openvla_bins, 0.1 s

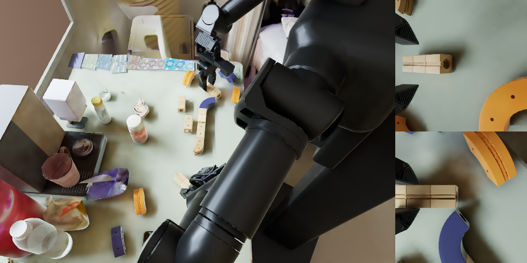R 46 -211 1258, 1 54 84, -71 60 -37, 33. L -24 191 959, -33 19 92, -70 60 -38, 61. Camera 986, 0 -53 -85

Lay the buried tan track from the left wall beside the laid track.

129 127 111 127 130 133 56 128 128 128 128 128 128 153
